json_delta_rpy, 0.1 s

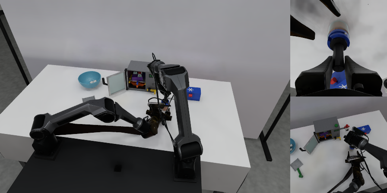R 433 -180 115, 21 -28 -94, 80 60 0, 19. L 382 -171 43, 96 -19 -22, 19 98 0, 67. Camera -498 -229 888, 75 13 -65, 18 -98 0

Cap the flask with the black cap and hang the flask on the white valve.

{"right": {"position": {"x": 0.9, "y": 0.4, "z": 7.0}, "rotation": {"roll": 0.3, "pitch": 0.8, "yaw": 3.0}, "grip": 0.00}, "left": {"grip": 0.68}}
